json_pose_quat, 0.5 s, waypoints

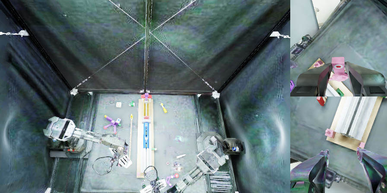R -223 -25 122, 44 33 -83, 40 -90 -14, 48. L -132 140 187, -34 13 -93, 69 71 -14, 24. Camera -208 17 1216, 45 -1 -89, 2 -100 2
{"right": {"position": [-0.223, -0.025, 0.122], "rotation": [0.124, -0.941, -0.180, -0.260], "gripper": 0.048}, "left": {"position": [-0.132, 0.140, 0.187], "rotation": [0.184, -0.380, -0.906, 0.003], "gripper": 0.024}}

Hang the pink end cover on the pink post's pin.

{"right": {"position": [-0.237, -0.019, 0.132], "rotation": [0.145, -0.939, -0.122, -0.289]}, "left": {"position": [-0.147, 0.109, 0.191], "rotation": [0.247, -0.345, -0.905, -0.014], "gripper": 0.000}}
